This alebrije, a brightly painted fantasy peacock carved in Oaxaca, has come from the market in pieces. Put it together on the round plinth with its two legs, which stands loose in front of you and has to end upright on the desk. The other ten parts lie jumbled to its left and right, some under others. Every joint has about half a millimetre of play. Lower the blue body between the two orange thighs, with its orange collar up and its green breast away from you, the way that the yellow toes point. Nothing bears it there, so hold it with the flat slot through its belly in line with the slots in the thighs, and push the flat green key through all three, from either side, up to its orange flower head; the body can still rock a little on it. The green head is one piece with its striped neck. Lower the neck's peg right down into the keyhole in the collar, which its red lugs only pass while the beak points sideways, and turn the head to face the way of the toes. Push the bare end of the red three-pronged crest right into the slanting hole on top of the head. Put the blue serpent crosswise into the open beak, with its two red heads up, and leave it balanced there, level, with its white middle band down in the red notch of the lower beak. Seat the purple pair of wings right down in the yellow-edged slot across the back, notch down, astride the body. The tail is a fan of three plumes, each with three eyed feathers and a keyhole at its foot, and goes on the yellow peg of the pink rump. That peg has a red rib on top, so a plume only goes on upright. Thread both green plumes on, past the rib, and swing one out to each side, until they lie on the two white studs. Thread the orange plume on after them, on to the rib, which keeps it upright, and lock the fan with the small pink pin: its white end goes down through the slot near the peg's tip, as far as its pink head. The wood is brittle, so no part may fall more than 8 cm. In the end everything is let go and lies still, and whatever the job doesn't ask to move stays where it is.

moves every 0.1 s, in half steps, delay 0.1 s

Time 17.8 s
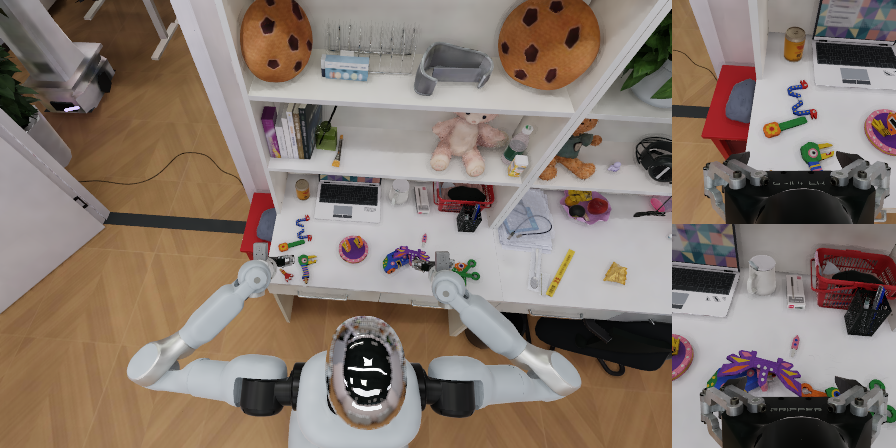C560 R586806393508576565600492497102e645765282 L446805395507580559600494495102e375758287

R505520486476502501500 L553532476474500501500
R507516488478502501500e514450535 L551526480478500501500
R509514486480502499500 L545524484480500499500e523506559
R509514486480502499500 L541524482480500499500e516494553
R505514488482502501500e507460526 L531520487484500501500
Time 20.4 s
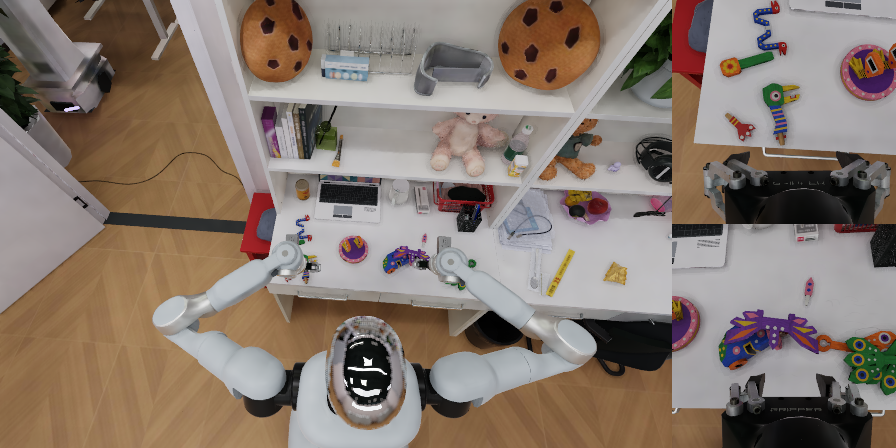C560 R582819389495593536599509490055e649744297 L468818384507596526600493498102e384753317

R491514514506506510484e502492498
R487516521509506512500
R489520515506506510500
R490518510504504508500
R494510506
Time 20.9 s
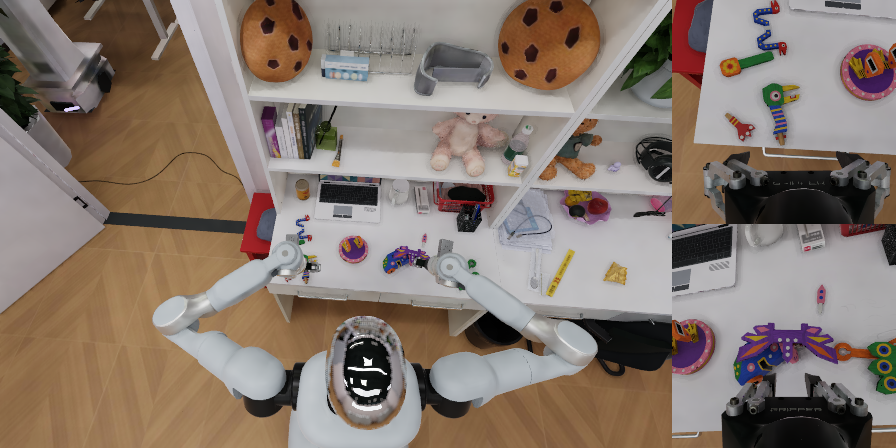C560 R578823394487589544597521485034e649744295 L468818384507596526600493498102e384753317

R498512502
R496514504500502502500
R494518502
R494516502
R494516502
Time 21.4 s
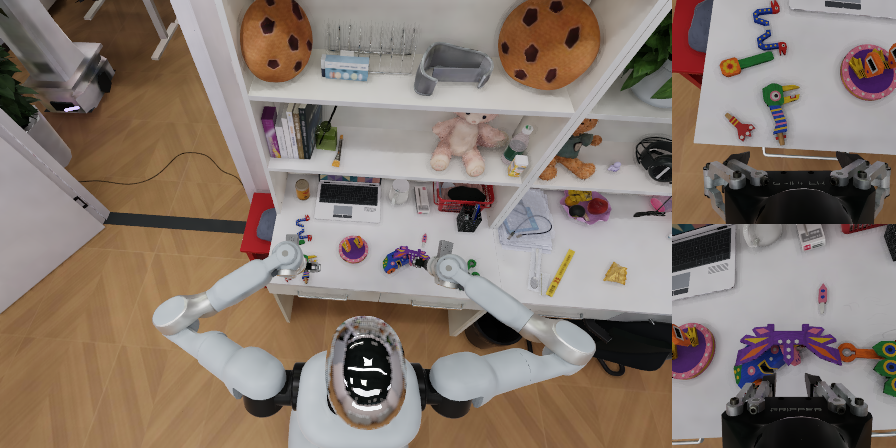C560 R578826395486589544596523484034e649745296 L468818384507596526600493498102e384753317

R494510502
R496506500
hold
hold
hold
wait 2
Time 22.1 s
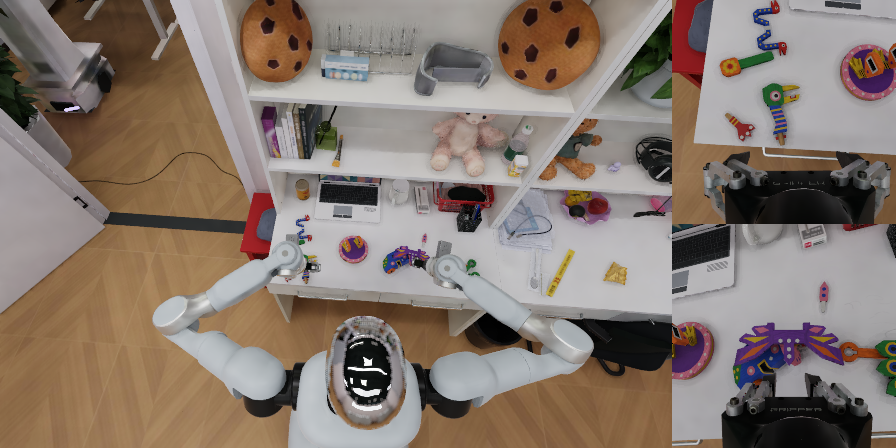C560 R577828395486589544596523484034e648746297 L468818384507596526600493498102e384753317

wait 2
R499512514
R497524528502500500500
R499530530
R499526524
R501520520
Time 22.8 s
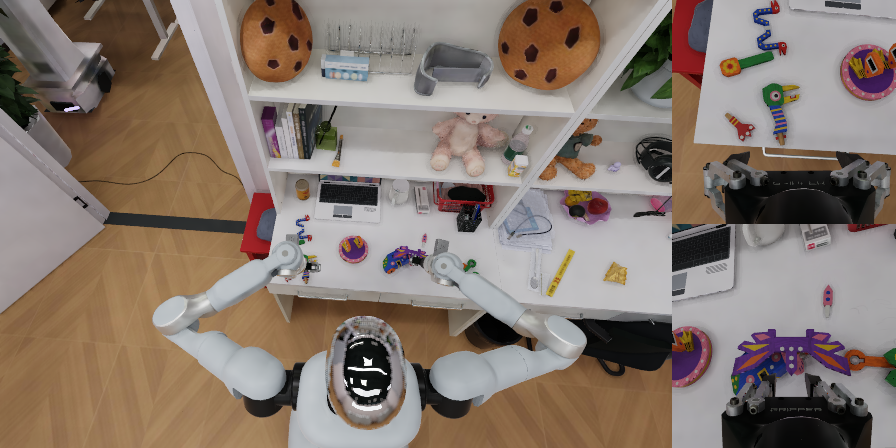C560 R577832400486588545596523485034e647748300 L468818384507596526600493498102e384753317

R499518514
R498516510
R498514506
R498512506
R498514506
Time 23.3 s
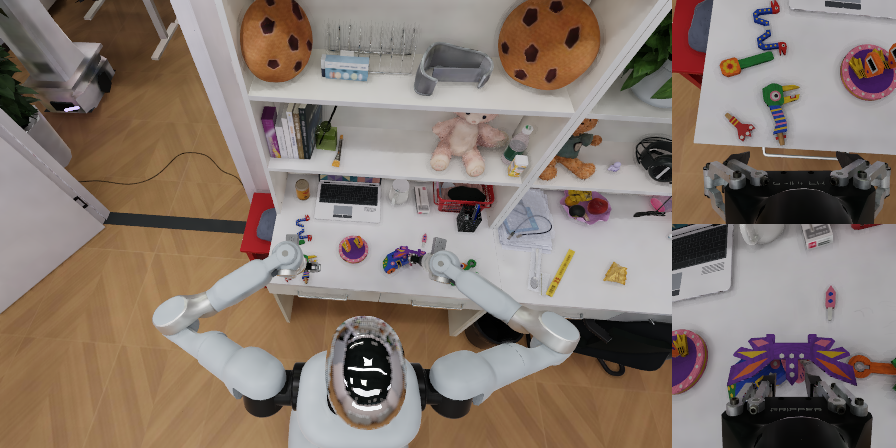C560 R576836404486588545596523485034e645751303 L468818384507596526600493498102e384753317

R498514506
R500510504
R500504502e500492504
Re502490502
R500498502500498502466
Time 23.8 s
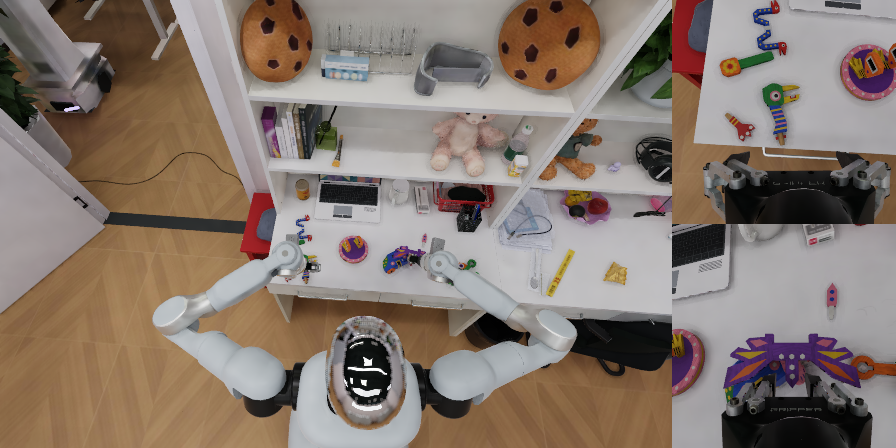C560 R576839405486588545596523485034e644751304 L468818384507596526600493498102e384753317

R502498502500500502466
R508498502500502500478
R502498500500500500485
R500498500500500500485
R500498500500500500485
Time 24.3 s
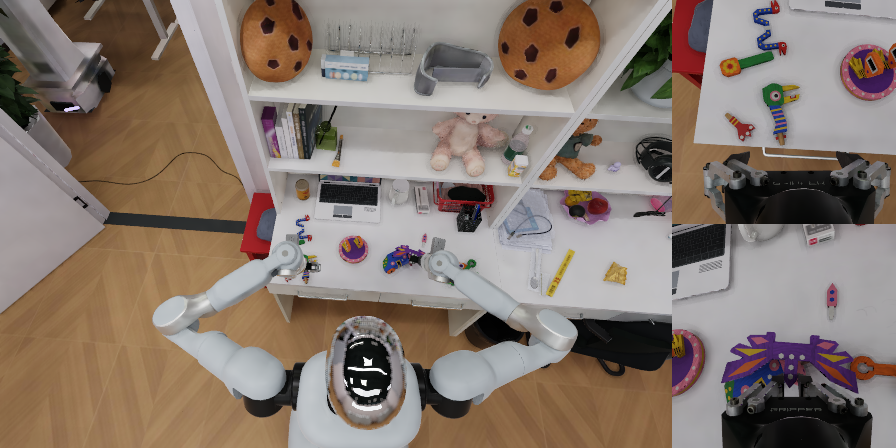C560 R576838405486588545596524485016e645750305 L468818384507596526600493498102e384753317

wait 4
R500486500
R500470500
R495452520500494496490
R490446537500488492490
R481470561497482488490
R479502569495476486490
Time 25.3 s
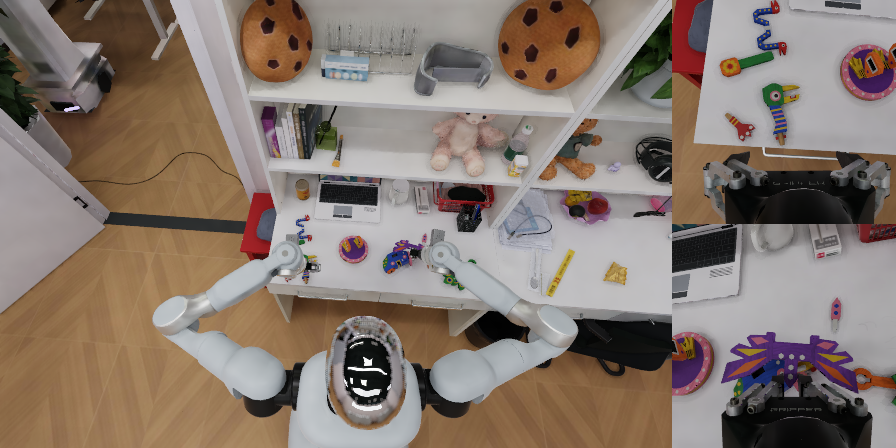C560 R575830409487590542598519491016e643749309 L468818384507596526600493498102e384753317

R487510555497484488490
R492526546496488490490e469486556
R488544547495484488490e461482564
R492546548495486488490
R492552542496486490490
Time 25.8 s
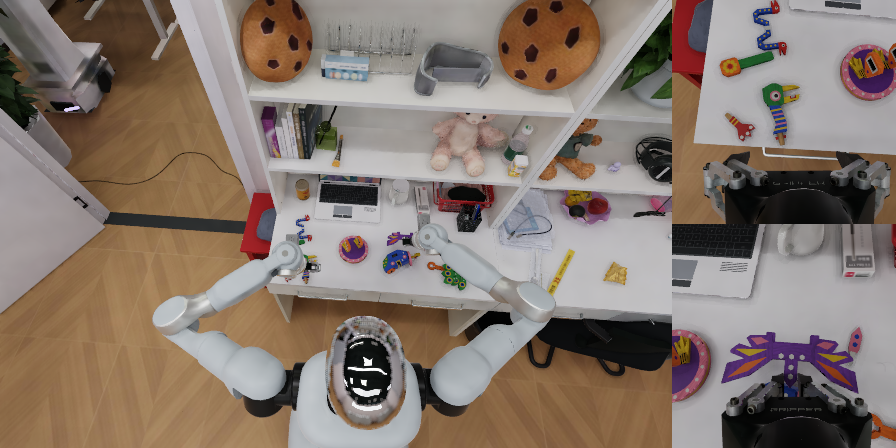C560 R570836422489592537599509507016e634748325 L468818384507596526600493498102e384753317

R494554540498488490490
R498552534498490490490
R497544526498492492490e460482544
R499536520498494494490e466480538
R501528516498496494490
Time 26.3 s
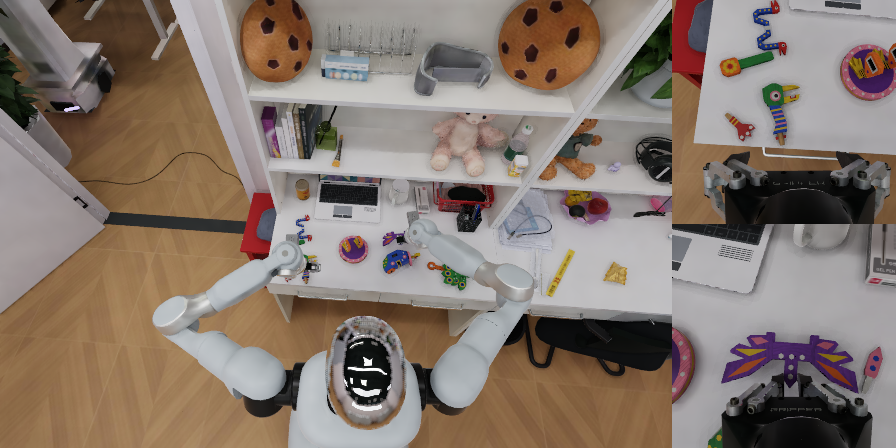C560 R568848430492594533599503516016e624745336 L468818384507596526600493498102e384753317

R501524514500496494490
R496516510
R498518504e483476521
R498516502e481468523
R504512504
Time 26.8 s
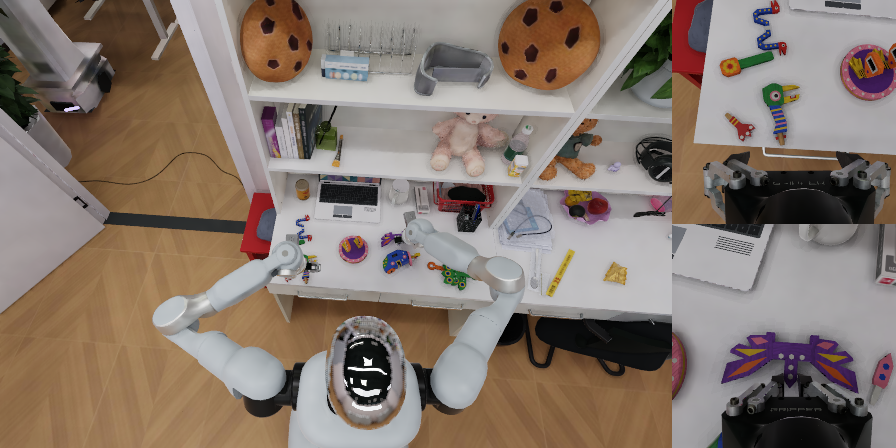C560 R567854432493594533598501518016e620742341 L468818384507596526600493498102e384753317

R502514504
R498516502
R498514500e481478517
R498506500e483474517
R504496506
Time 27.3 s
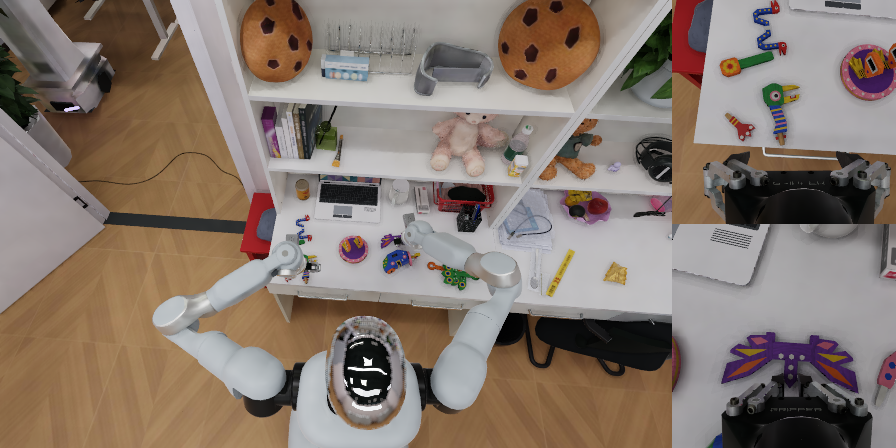C560 R568857432493594532598501518016e617739344 L468818384507596526600493498102e384753317

hold
hold
hold
hold
hold
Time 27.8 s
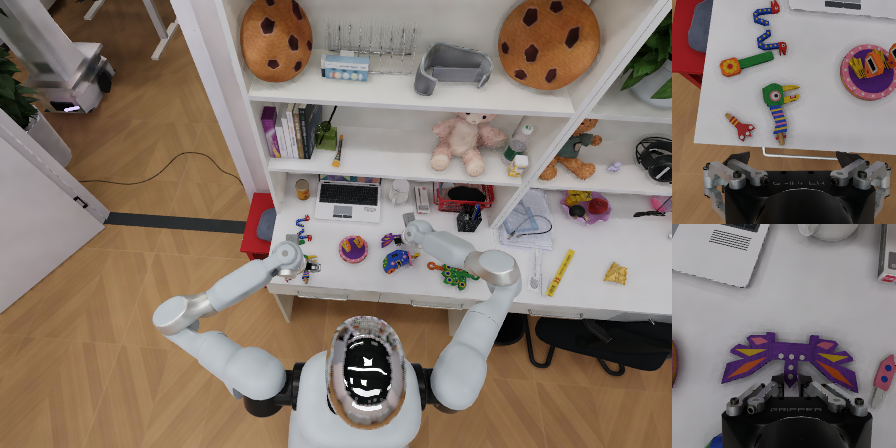C560 R568856433494594533598500518016e616738344 L468818384507596526600493498102e384753317

hold
R500502500498498500518
R500502500498498500518
R502500500500500498515
R500500500500500500505
R498500498
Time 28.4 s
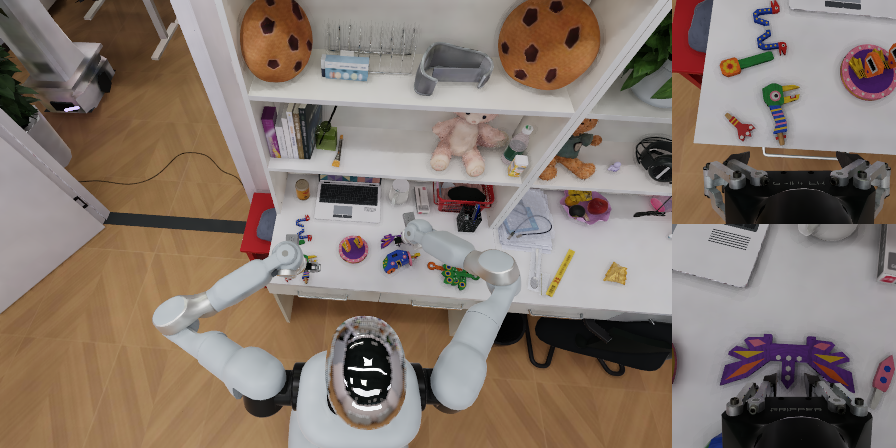C560 R568856433494594532598500519032e616738345 L468818384507596526600493498102e384753317

hold
hold
R504484494 L528508509508510496479
R505466488 L555516515514518491479
R514446489 L568522509514524491485
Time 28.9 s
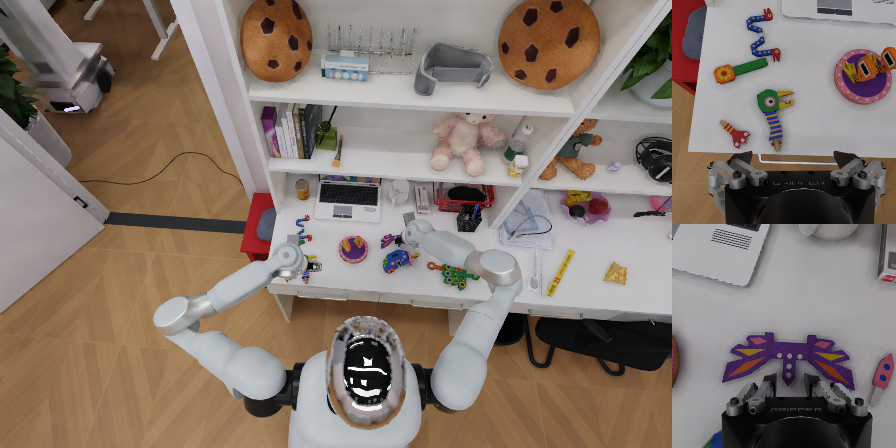C560 R568855432494595532598500519032e617736344 L471819386511595530599491493091e385754317

R522436491e521442487 L569522511516524491500e507496514
R520452497e510444494 L546518506510516494500e501480514
R534462494 L534514508508514496500
R549466486 L545514514512518495500
R561460487 L554520509512520493500
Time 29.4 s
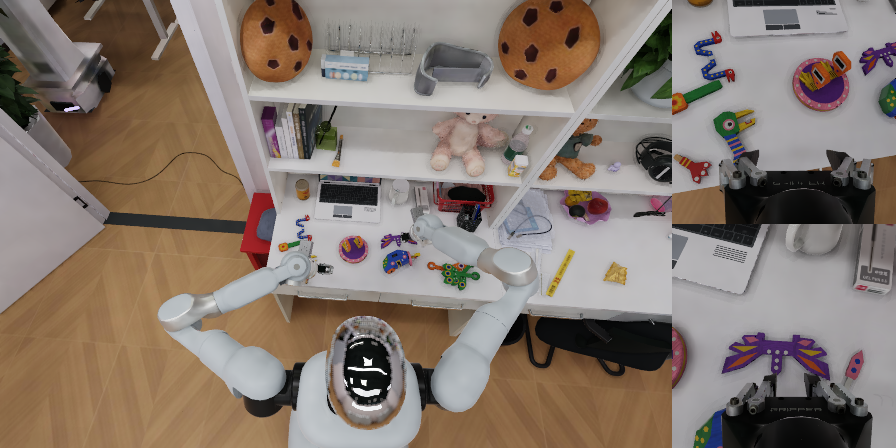C560 R575842430493595532598501519032e622726340 L486823390523590538596486474082e386754319

R534476490e509458488 L532514503506510496500e505488512
R534476490e506454490 L532516507506512496500e505484516
R549468486 L549514518514520493500
R556468489 L549522510512518493500
R545476488 L552524508512518493500
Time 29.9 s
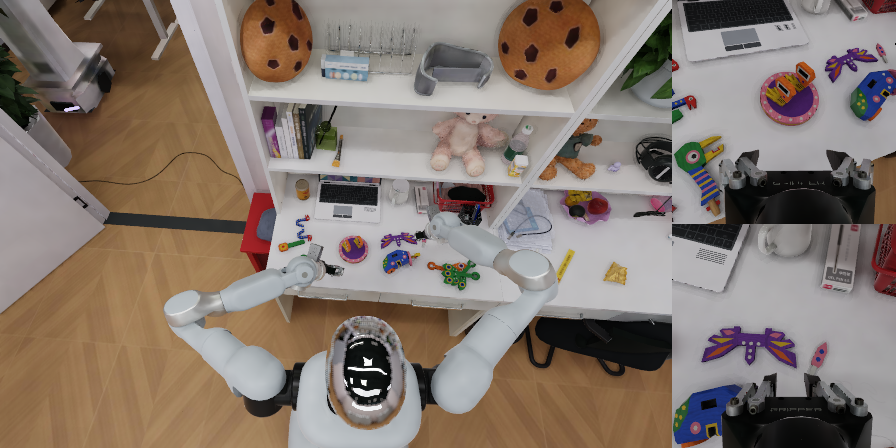C560 R587835427493594532598500519032e628717334 L499826392535584543589484458082e389755322

R537476488e505460484 L561522515514520493500e517496525
R530480491e496454492 L549520510510516494500e515484527
R518488497 L545518516512518495500
L557522517516522493500
R496502498e481474513 L549520514512516493500
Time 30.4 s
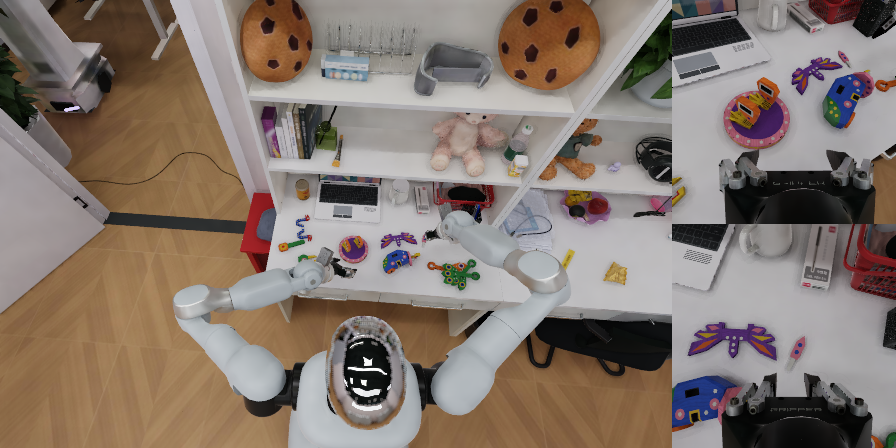C560 R595830425494594532598500519032e629710331 L514830395548575545579485440082e393756327

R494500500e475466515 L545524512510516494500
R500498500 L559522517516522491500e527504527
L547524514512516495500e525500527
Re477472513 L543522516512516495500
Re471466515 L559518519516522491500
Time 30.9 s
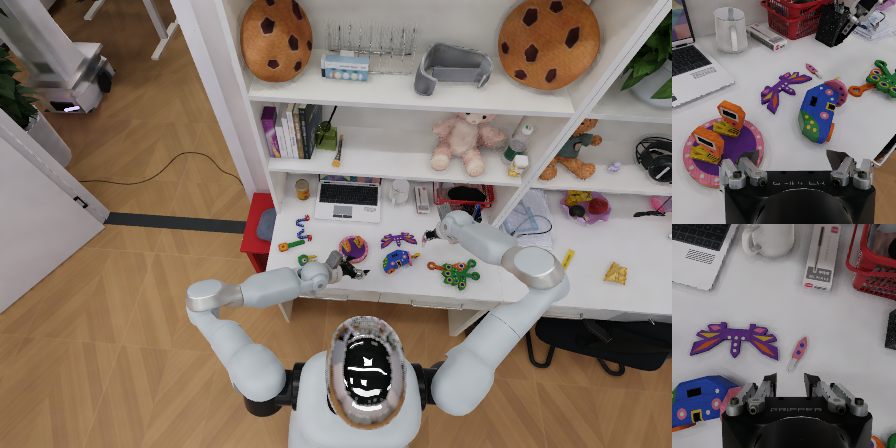C560 R594830425493595532598501519032e627707333 L528834398561566544566488426082e399759332

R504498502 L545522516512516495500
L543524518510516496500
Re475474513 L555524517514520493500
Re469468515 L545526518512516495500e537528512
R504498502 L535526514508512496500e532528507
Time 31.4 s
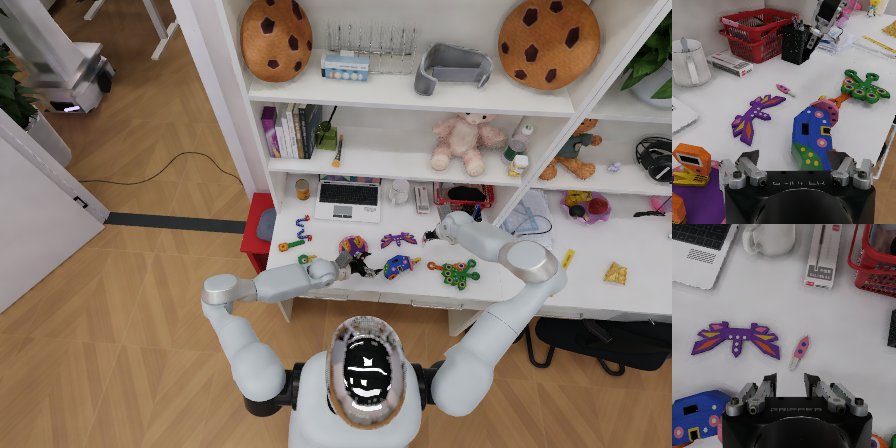C560 R594831425493595532598501519032e623702335 L543838401573556539550494414082e408762338

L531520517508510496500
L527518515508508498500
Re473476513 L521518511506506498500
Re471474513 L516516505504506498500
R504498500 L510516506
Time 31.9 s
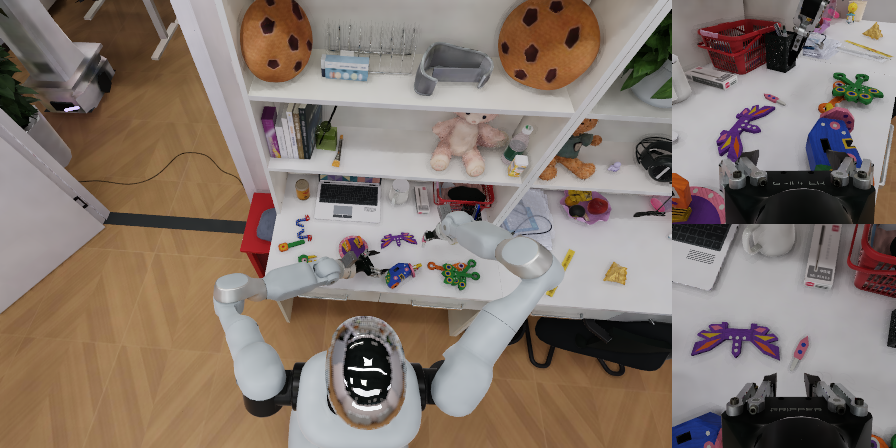C560 R594831425493594532598501519032e619699337 L551841404579550536542498409082e414767340

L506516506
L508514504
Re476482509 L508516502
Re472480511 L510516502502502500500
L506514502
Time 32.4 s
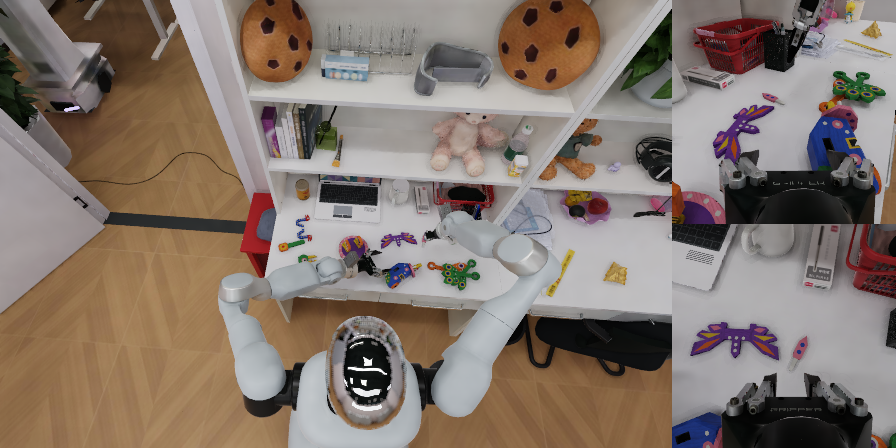C560 R594830425493594532598501519032e617697338 L553844405579550536541499409082e417768341

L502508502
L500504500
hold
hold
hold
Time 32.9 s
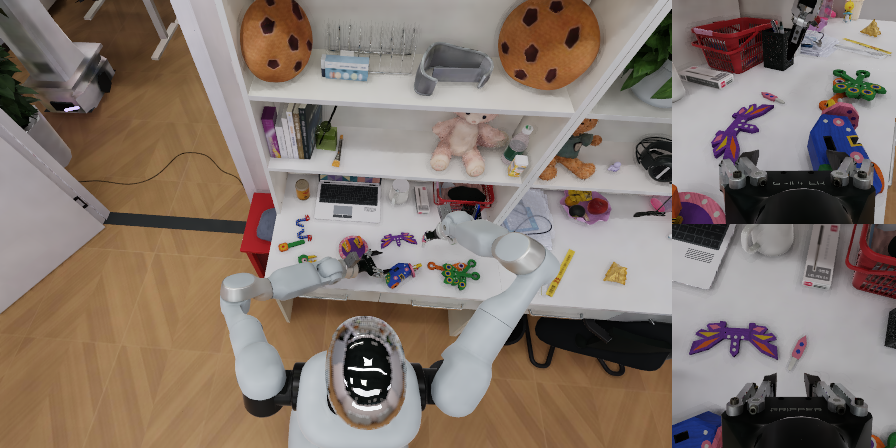C560 R594830425493595532598501519032e615696338 L553845405579550536541500409082e418769341

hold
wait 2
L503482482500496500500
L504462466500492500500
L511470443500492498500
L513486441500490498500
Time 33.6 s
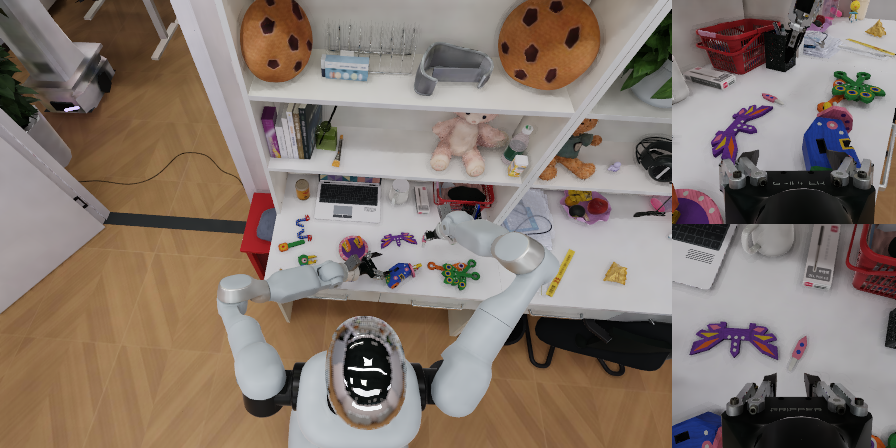C560 R594830425493595532598501519032e615696339 L553842402577550539545500411082e416769339

L509502444498492500500
L506498460498494498500
L503506474e495522482
L501514482500496500500e499522484
L499514488
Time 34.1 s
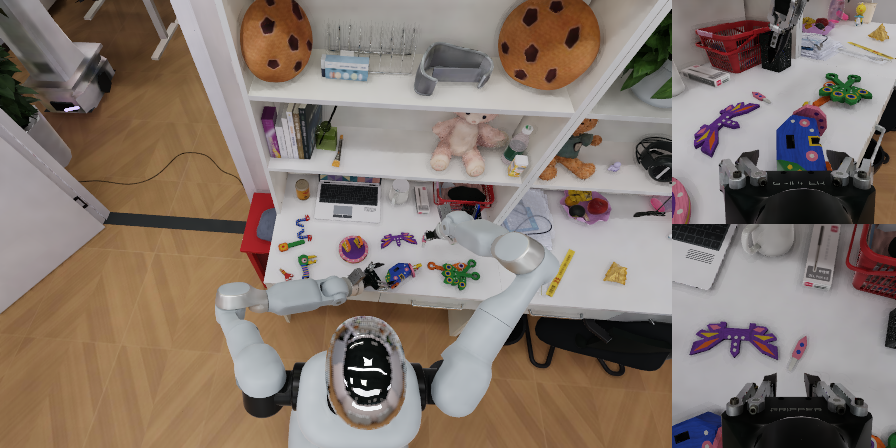C560 R594830425493595532598501519032e615696339 L555843391575550544551500414082e414773335

L504508490
L502508490500498500500
L502510492
L501510488500498500500
L502508494
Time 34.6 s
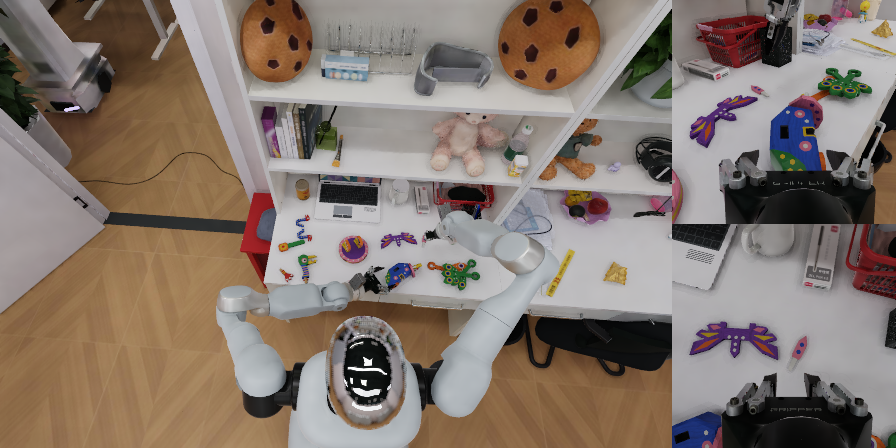C560 R594830425493595532598501519032e615696339 L555845389574550545552500415082e415776334

L502504496
hold
hold
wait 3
L515502511
L531504521
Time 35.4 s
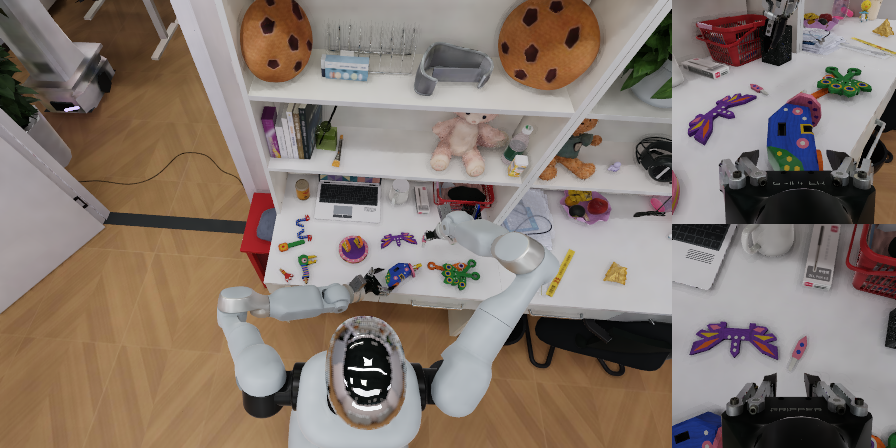C560 R594830425493595532598501519032e615696339 L556847388574550546553500415082e416777334

L535504524
L527504525
L519504519
L517504513
L513506511e516512497
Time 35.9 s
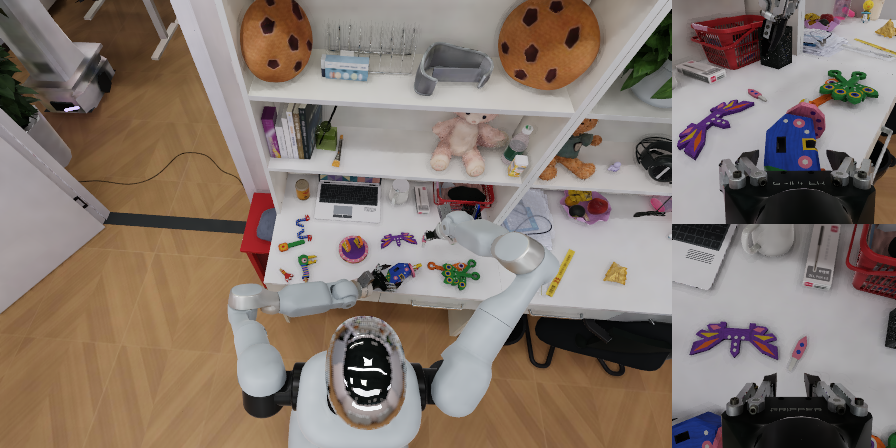C560 R594830425493595532598501519032e615696339 L563848393574549546553500415082e423778337

L510506510e514512497
L510508508
L512508507
L510508508
L506506506
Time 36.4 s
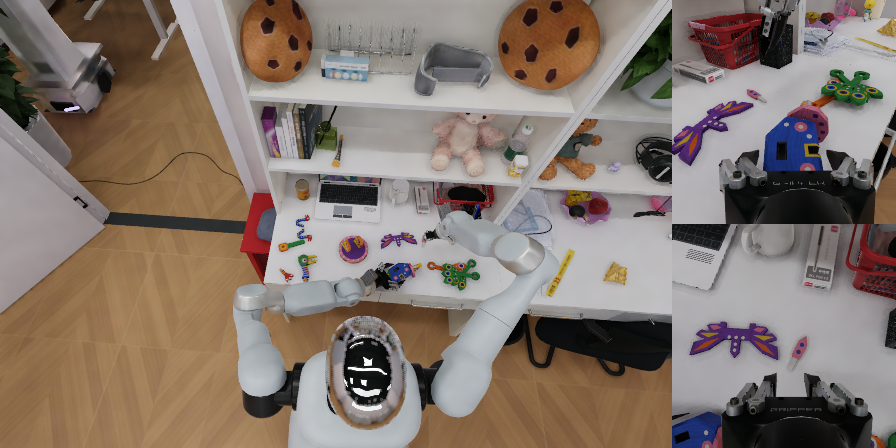C560 R594830425493595532598501519032e615696339 L566849395574550546553500415082e426780337

L504502502
hold
L502500500500498498460
L502500500500498498460
L502500498500500500460
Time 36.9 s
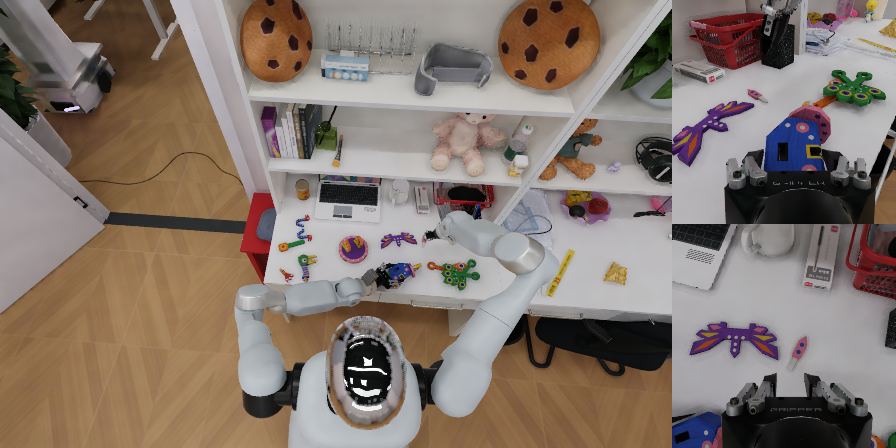C560 R594830425493595532598501519032e615696339 L567850396574549546553500415067e427781337

L500500500500500500460
L500500500500500500460
L500500500500500500460
hold
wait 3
R498488500512488499528 L498482500
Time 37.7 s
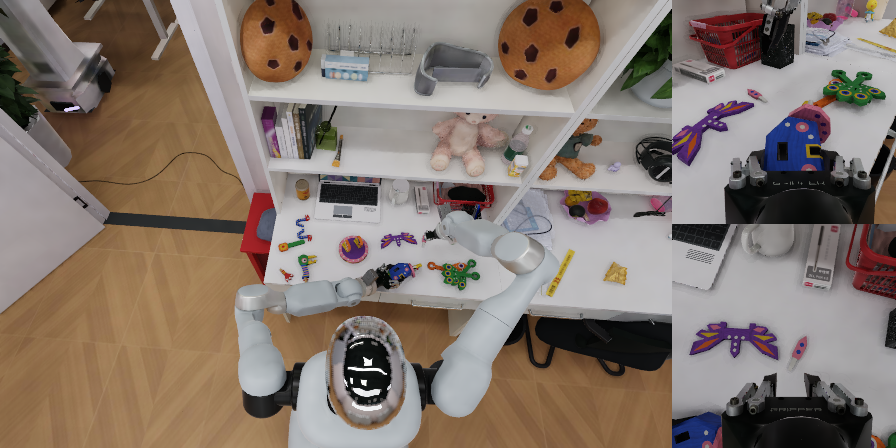C560 R594830425493595532598501519032e615696338 L567850396574549546553500415064e427780337

R496476500524478499528 L496464500498500500490
R483482483524478499520 L472456499490506504490
R467490472522478499505 L448456498482510507490
R469496473514484501500 L452466506488506507490
R465502470514486501500 L456474500486508507490
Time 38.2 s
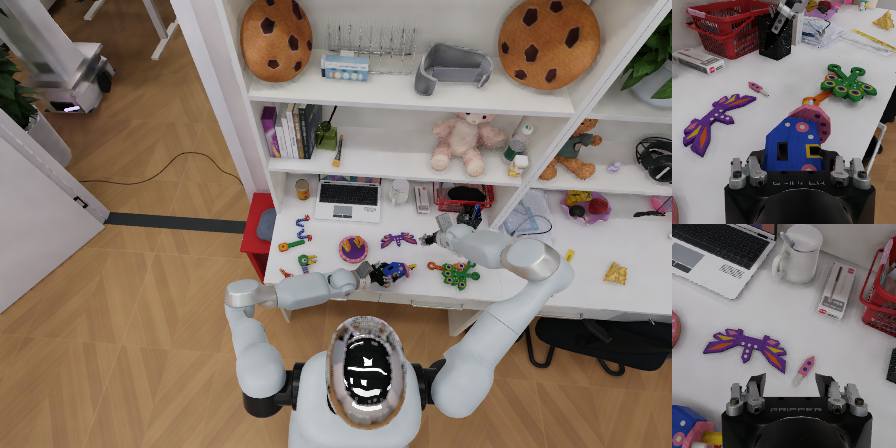C560 R589826424487587548593494536060e620693332 L559844395572557538550495414064e420774338

R455502470520484499500 L447482488478512509490e462464502
R450508462514484499500 L438482507482506509490e464462502
R446508460514484499500e520516489 L444484505482506507490
R442506461518484499500e522522493 L440490497480510511490
R436510455516484501500 L434490503482508511490
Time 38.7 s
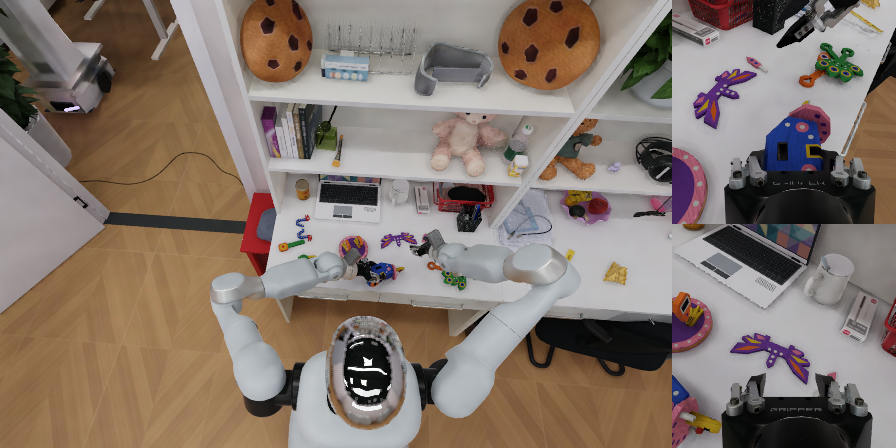C560 R578826417480578560586485548060e623694330 L545842392570569520543482411064e412764340

R436510457516482501500 L436488505482508509490
R438512457516482499500 L436492501480510511490e489432523
R440514457514484499500 L436492505480508511490e495426526
R436512457514482499500e499530516 L432492507483508513490
R438512457516482499500e499536518 L430496503481508513490
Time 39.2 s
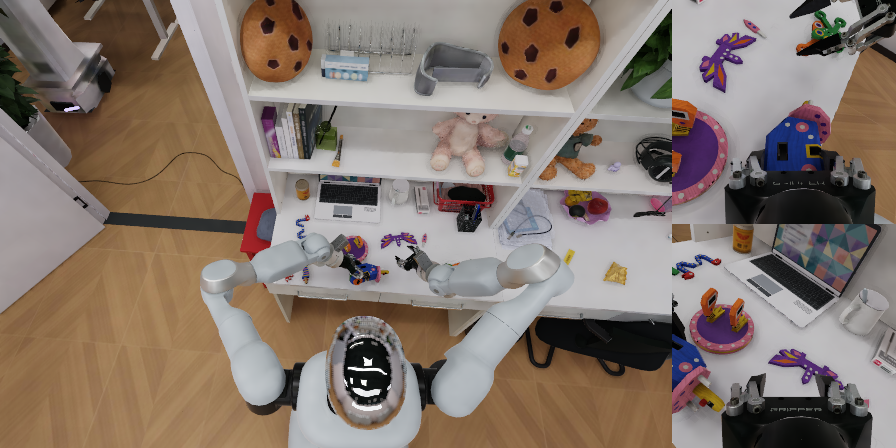C560 R561827408470567568577475558060e623699333 L528840390563578499536470412064e409750344

R438508459516484501500 L434494505480508511490
R438512459516484499500 L434492507482508511490e515440523
R436510459518482499500 L434494503480508511490e521436525
R436512459516482499500 L434492507482508511490
R438512459514482499500e485548525 L432496507483508513490
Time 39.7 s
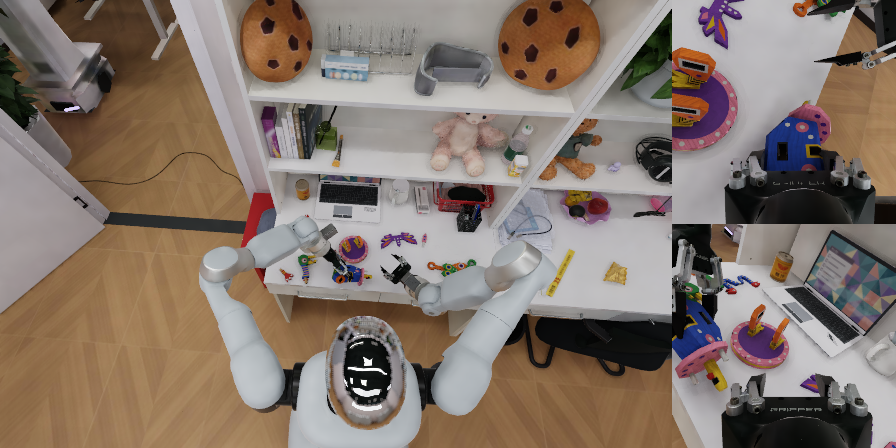C560 R546828398459554573567463564060e619708340 L512839388554581478532456416064e412737349

R436510459516482499500e487552521 L434494505481508513490
R440510463516484499500 L440494507482508511490e541460524
R438510461516484499500 L444496509486506509490e541460522
R436508461518482499500 L446496506488506509490
R438510463518482499500 L452496504486504509490
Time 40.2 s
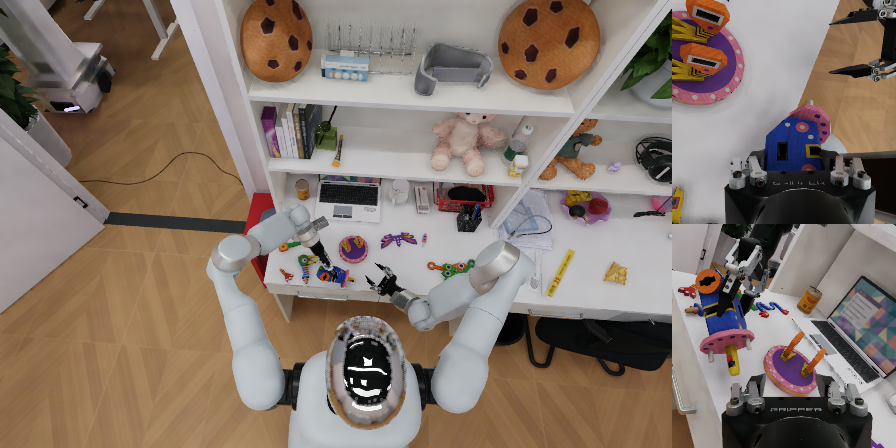C560 R529829389448543574556452567060e613720347 L496838387544581460529445422064e421729354

R440510465518484499500e479556515 L474496507492502504490
R438510465518482499500e480558511 L492498510e522476509
R442510469516484499500 Le522470509
R467508484510492500500 L496500502
R469506487508492500500 L496498502
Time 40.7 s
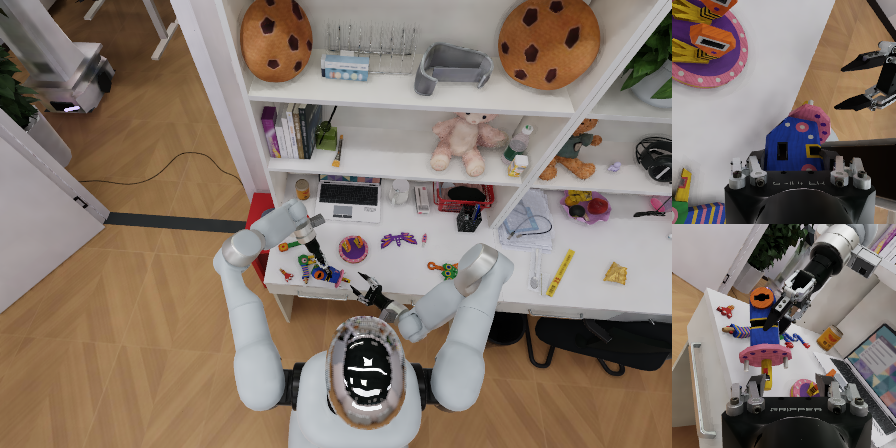C560 R514831380437532571545441567060e606733351 L492837387541580456530442424064e427726356

R465504490510492500500
R465504488508492500500e500532498 Le520476507
R473504489508494500500e508530492 Le526472507
R484502497506498502500 L494502502
R486504503504498500500
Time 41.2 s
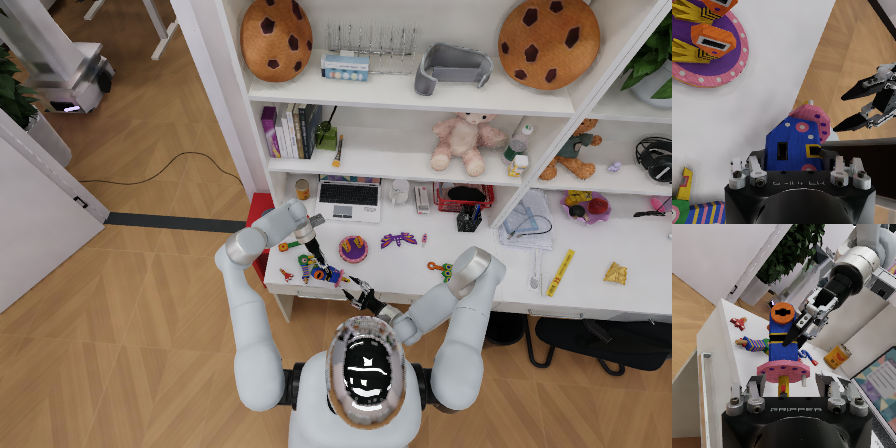C560 R507832376432527569541436565060e604739352 L492837387541580456530443424064e429723357

R486504507
R486502509e506512496 Le522478505
R486504507502498500500e508514494 Le526476507
R490502508 L496500504
R494504508
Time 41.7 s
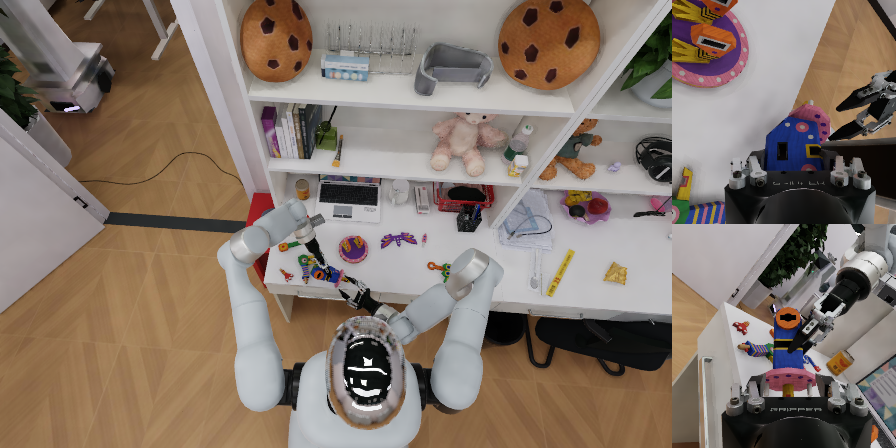C560 R503832377431526568539435565060e603741351 L492837387541580456530443424064e432721358

R494502504
hold
hold
hold
hold
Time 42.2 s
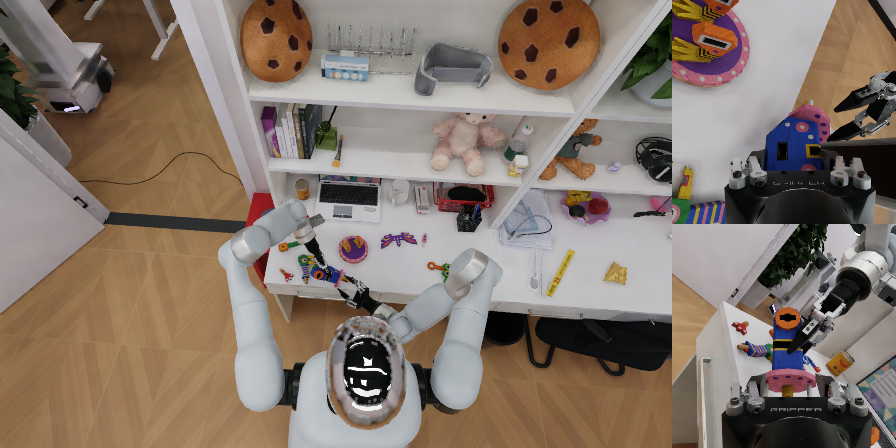C560 R502833378431526568539435565060e603742352 L492837388541580456530443424064e432721358

hold
hold
R484502509
R469502519
R463500522
R471500517
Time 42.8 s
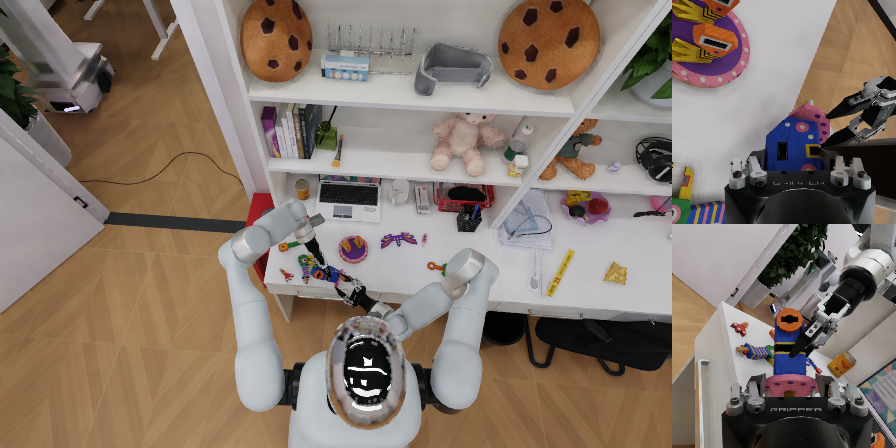C560 R498833380431526568539435565060e601743352 L492837388541580456530443424064e433720358

R479500513
R485502513
R487502513e502510496
R488504511e506512496
R493502512
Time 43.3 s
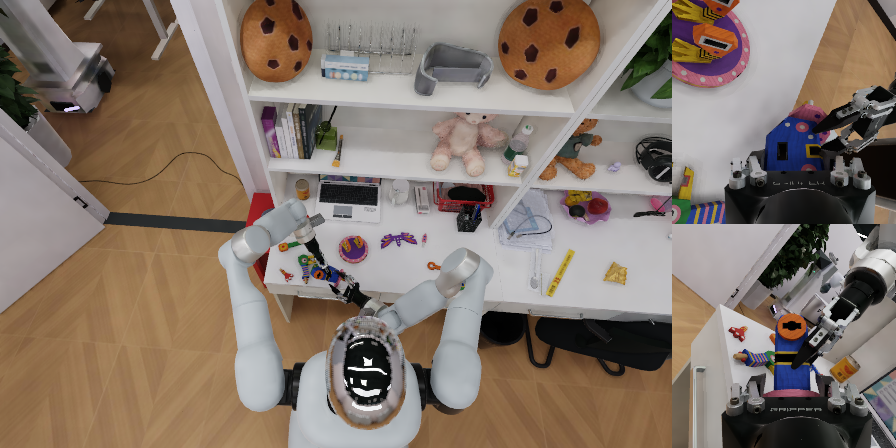C560 R493834384431526568539435565060e598744353 L492837388541580456530443424064e433720358

R495502512
R490502510
R492502506
R496502502
hold
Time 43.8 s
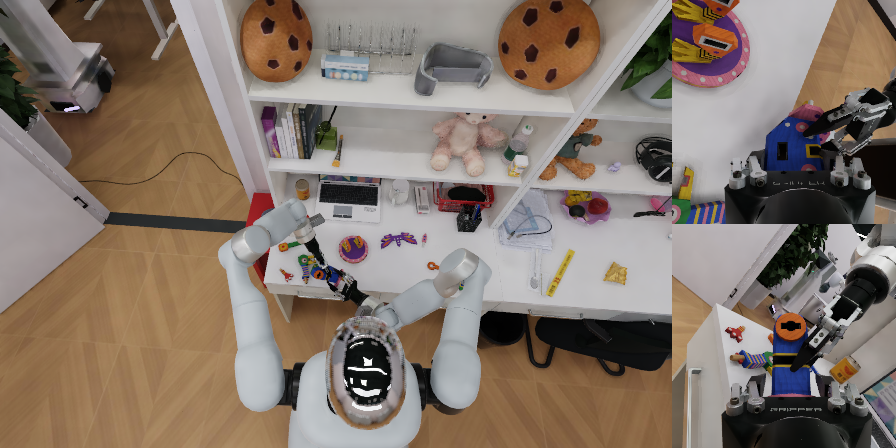C560 R491834386431526568539434564060e597746353 L492837388541580456530443424064e433720358

R500500500498500500460
R500498500500500500460
R502500500500500500460
R504502500500502500460
R504502500500502500460
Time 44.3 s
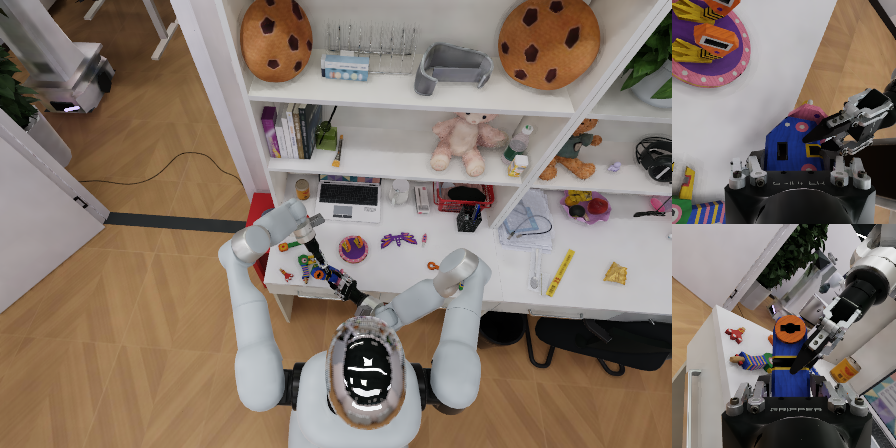C560 R491834386431525568540435565044e597746353 L492837388541580456530443424064e433720358

R502504500500500498460
R502504500
Re508504496
Re508504496
hold
hold
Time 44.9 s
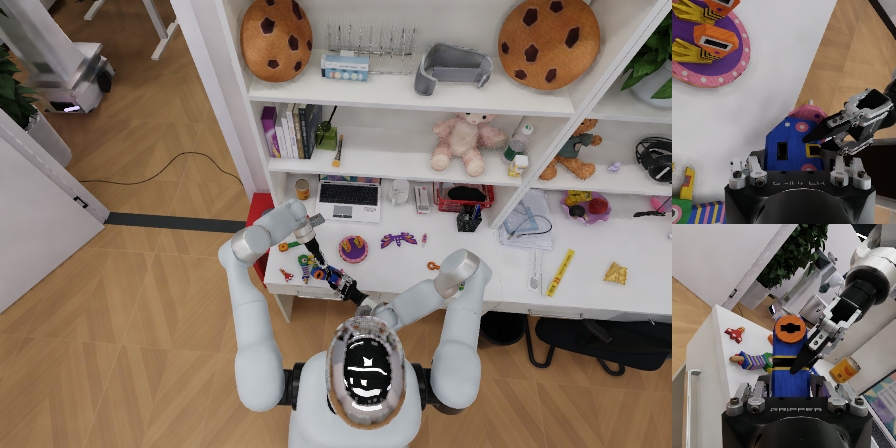C560 R491834386431525568539434564044e598746353 L492837388541580456530443424064e433720358

hold
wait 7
L502500498500500500516
L502500498500500500516
L502500500502500500514
R498492504 L498504504502500502505
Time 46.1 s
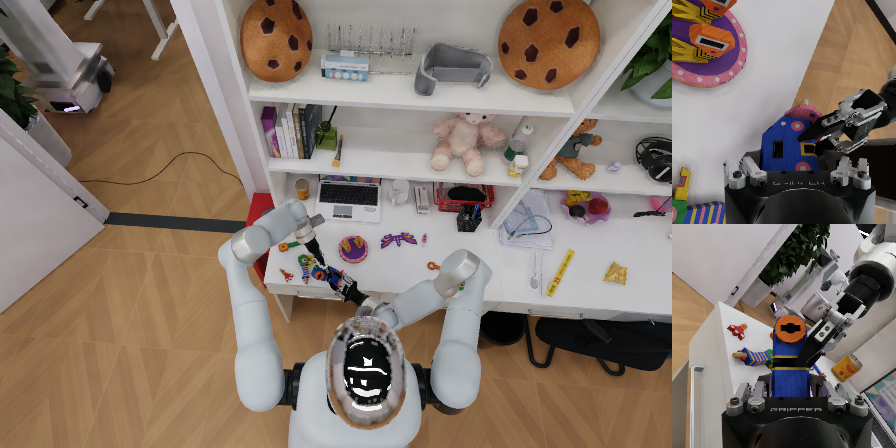C560 R492836385432527568539434565044e598746353 L492837387541579455530442424077e433720358

R494488502 L496506502
R494490502 L496506502
R496492500 L496506500
R498496500 L490490508
L485474515
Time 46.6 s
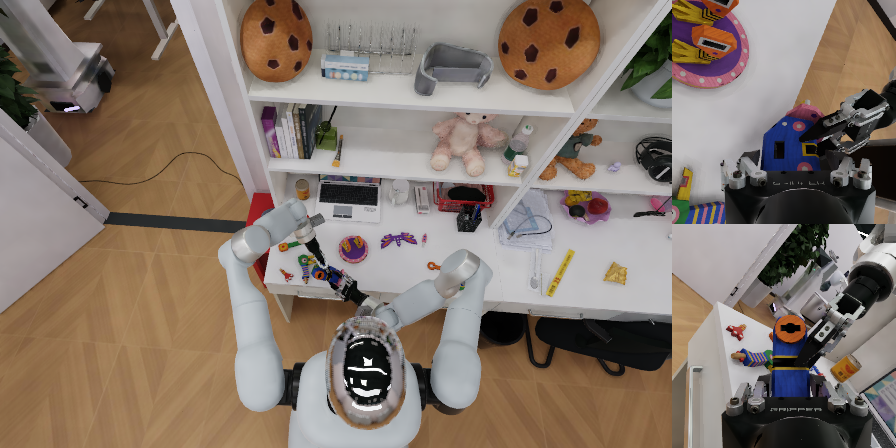C560 R491835386432526568539434565044e598746353 L492837387541580456530442424079e433720358

L475454529
L470444535
L473458531
L463482532510500502473
L446498535516502503473e484476491
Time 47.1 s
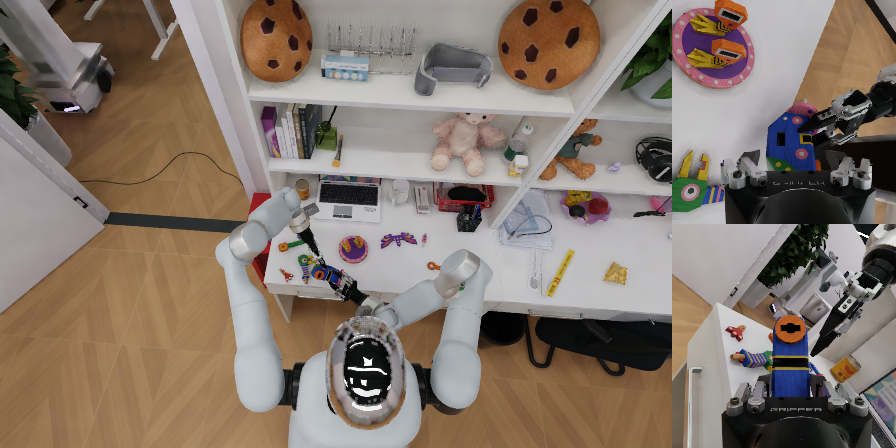C560 R491835386432526568539434565044e598746353 L486827394540581457530444423076e432716357

L438498537516500503481e482476491
L442504535518500503495
Re510506496 L440512535518500503500
Re510506494 L439514531518500503500
R508492510492506500490 L439516533520500503500
